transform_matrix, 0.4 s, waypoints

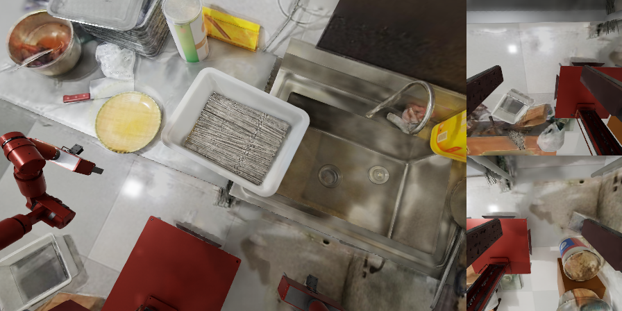R 379 -415 39, 5 0 -100, 0 -100 0, 94. L 422 416 22, -1 0 -100, 3 -100 0, 94. Base. Head 0 12. Camera 500 -129 871, 20 9 -97, 42 -91 0
right matrix: 0.999 -0.002 0.047 0.379 -0.002 -1.000 -0.004 -0.415 0.047 0.004 -0.999 0.039; gripper: 0.094
left matrix: 0.999 0.030 -0.012 0.422 0.030 -1.000 -0.004 0.416 -0.012 0.003 -1.000 0.022; gripper: 0.094
base: 0.000 0.000 0.000
head: 0.000 0.201

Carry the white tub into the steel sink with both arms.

right matrix: 0.999 -0.005 0.042 0.378 -0.004 -1.000 -0.007 -0.418 0.042 0.007 -0.999 0.045
left matrix: 0.999 0.030 -0.011 0.424 0.030 -1.000 0.000 0.417 -0.011 0.000 -1.000 0.030
base: 0.000 0.000 0.001
